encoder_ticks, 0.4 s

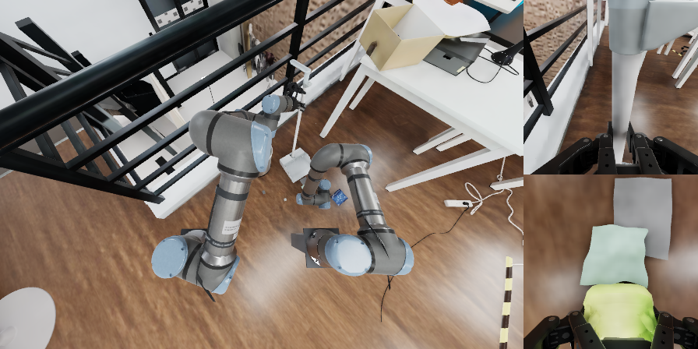R joints -93 -192 -101 22 90 -34, 353 -433 11, -1 0 -100, 51 -86 -1, 72. L joints -109 -147 -79 7 64 9, 752 -242 613, 52 -64 -56, -70 -70 14, 21. Camera 78 -7 1322, 33 0 -94, -1 -100 0
989,-134,903,2297,3074,1657,72,812,379,1150,2124,2779,2153,21

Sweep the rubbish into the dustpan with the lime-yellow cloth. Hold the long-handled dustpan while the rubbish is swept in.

1023,-117,930,2254,3074,1689,61,812,379,1150,2124,2779,2153,0
